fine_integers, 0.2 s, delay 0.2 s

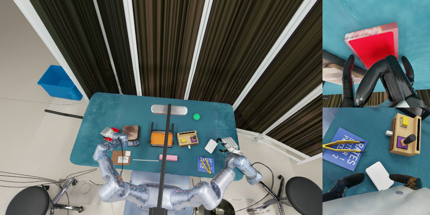R 369 -407 171, 4 53 -85, 91 34 26, 45, tips -11 90 124, -24 128 146, -25 78 85, -39 80 71, -56 81 63. L 451 450 17, 42 -28 -86, 51 86 -4, 96, tips 40 70 139, 51 157 140, 40 78 77, 54 79 64, 69 81 54. Camera -84 1 1346, 54 3 -84, 8 -100 2
36876,-40721,17077,-15120,-23442,-7068,4482,-1118,9045,12395,-2415,12770,14607,-2451,7793,8468,-3892,7969,7066,-5636,8068,6312,45148,45024,1697,6841,25441,-2336,9605,3974,7041,13889,5061,15655,14003,3995,7820,7695,5396,7890,6438,6921,8106,5380

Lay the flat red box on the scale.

36878,-40736,17068,-15122,-23439,-7078,5214,-1104,9082,12337,-2415,12685,14594,-2450,7793,8468,-3892,7969,7066,-5636,8068,6312,45172,45020,1715,6854,25443,-2336,5802,3888,7440,13695,5226,14883,14152,3995,7820,7695,5396,7890,6437,6920,8106,5379
